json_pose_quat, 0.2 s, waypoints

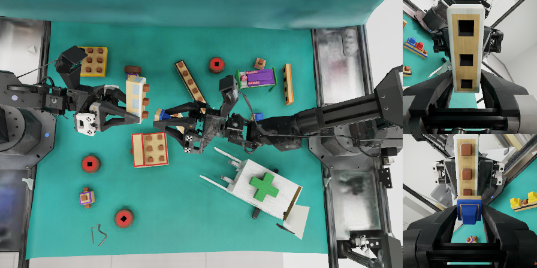R -5 46 236, 17 99 -1, 69 -13 -71, 30. L 5 104 241, -17 -98 -1, -69 12 72, 31. Camera -145 -12 826, 18 -5 -98, 0 -100 5
{"right": {"position": [-0.005, 0.046, 0.236], "rotation": [0.625, -0.679, -0.215, -0.320], "gripper": 0.030}, "left": {"position": [0.005, 0.104, 0.241], "rotation": [0.674, 0.632, -0.322, 0.207], "gripper": 0.031}}

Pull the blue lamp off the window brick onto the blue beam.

{"right": {"position": [-0.032, 0.003, 0.215], "rotation": [0.574, -0.773, -0.215, -0.166], "gripper": 0.000}, "left": {"gripper": 0.000}}
